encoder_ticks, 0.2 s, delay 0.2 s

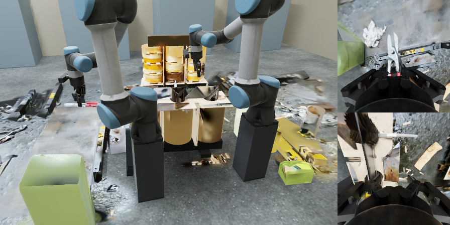R joints -166 -85 120 -127 -99 -68, 429 -103 134, 8 -14 -99, 99 -13 10, 85. L joints -154 -82 129 -136 -90 -46, 322 622 62, -1 0 -100, 96 -29 -1, 37. Camera -962 444 653, 85 -22 -48, -25 -97 0
161,1076,3414,601,925,1275,85,300,1112,3511,500,1024,1521,37

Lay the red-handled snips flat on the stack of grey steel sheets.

161,1076,3414,601,925,1275,85,276,994,3456,673,1024,1395,0
